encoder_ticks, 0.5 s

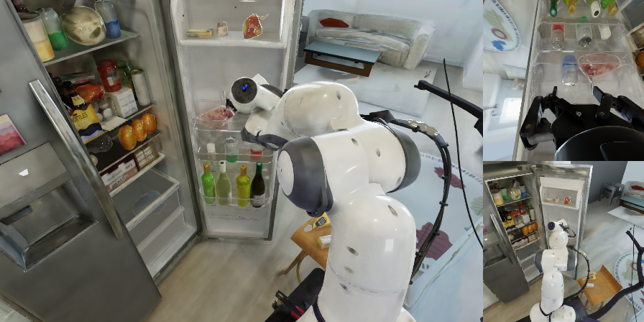R joints -30 17 -1 -101 -57 166 63, 695 -400 1241, 56 -58 -59, 71 70 0, 87. Camera 33 238 1756, 55 -51 -66, -68 -74 0
1705,2244,2037,894,1397,3935,2764,87

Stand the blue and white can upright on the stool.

1633,2417,2080,1047,1469,4006,2622,88
